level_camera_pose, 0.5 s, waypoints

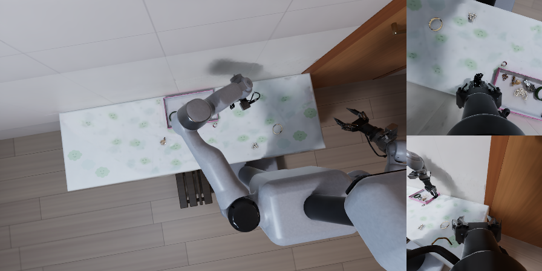R 712 1054 197, -45 62 65, 84 3 54, 88. L 172 1206 288, 0 100 0, -89 0 -45, 26. Camera 1284, 0 100 8, 100 0 0
R678763299455562565584503554088 L543801322500600500411500455026

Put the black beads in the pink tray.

L507803320500600500423500436022
